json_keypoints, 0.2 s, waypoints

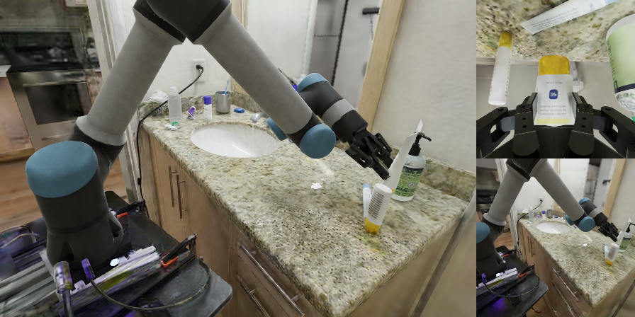R 523 -458 120, -14 -84 -53, 99 -16 0, 41. Camera -109 -546 407, 67 59 -45, 66 -75 2
{"arm": {"points": [539.6, -357.0, 183.7, 493.0, -452.7, 120.2, 553.6, -462.6, 120.4]}}

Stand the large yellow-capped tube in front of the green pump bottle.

{"arm": {"points": [537.9, -361.8, 144.9, 513.8, -467.2, 91.7, 534.8, -469.9, 91.7]}}
